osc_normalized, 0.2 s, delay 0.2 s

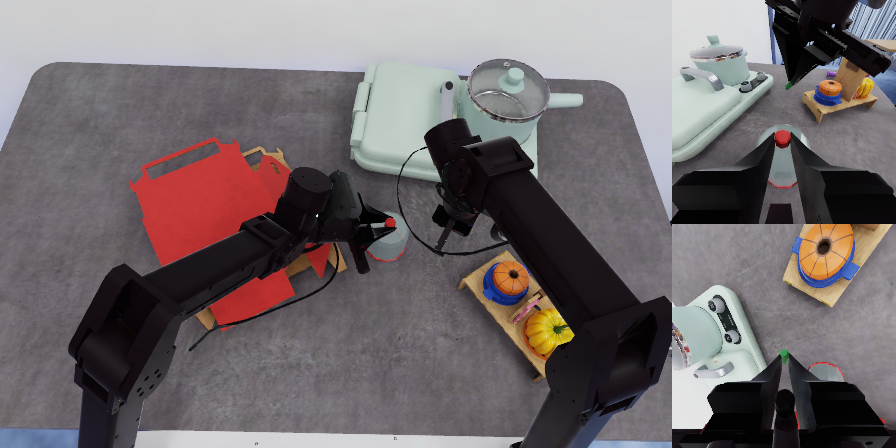R 403 -230 142, 28 -19 -94, -81 48 -34, 9. L 396 -117 117, 22 -89 -40, -97 -24 0, 19. Camera 0 2 850, 48 -4 -88, -2 -100 3

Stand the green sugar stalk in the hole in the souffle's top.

[-0.112, -0.032, 0.012, -0.161, 0.056, 0.137, 1.00, 0.000, 0.000, 0.000, 0.000, 0.000, 0.000, 1.00]
